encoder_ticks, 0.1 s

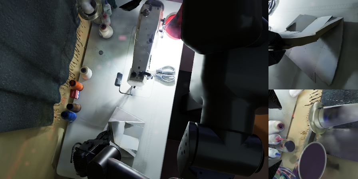R joints 31 -9 -22 -129 -1 36 37, 370 -322 258, 77 25 -59, 30 -95 -1, 103. L joints -3 40 -17 -92 158 -25 83, 297 284 121, -19 -43 -88, 94 18 -29, 9. Camera 185 208 1141, 3 -15 -99, -98 -20 0
2401,1940,1796,583,2035,2463,2469,103,2016,2507,1850,1004,3841,1769,2990,9

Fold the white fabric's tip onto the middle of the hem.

2401,1940,1796,583,2035,2463,2469,103,1887,2479,1744,1146,3859,1761,2986,0
